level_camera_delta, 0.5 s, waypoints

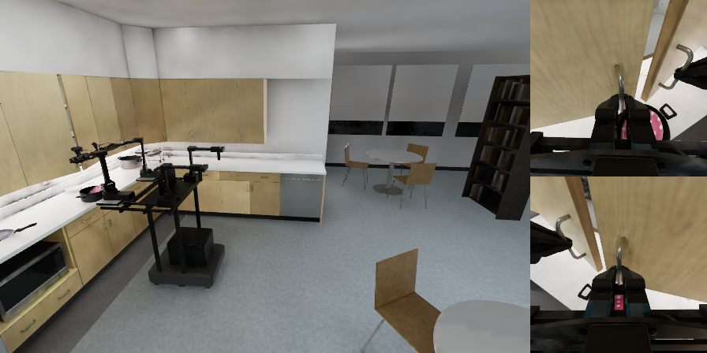R -1834 703 2520, -83 42 -36, -40 0 92, 7. L -1854 704 2395, -73 41 54, 59 -1 81, 7. Camera 1136, 0 33 94, 100 0 0

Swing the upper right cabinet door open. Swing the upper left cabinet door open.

R578501530503508496493 L564501456497492497493
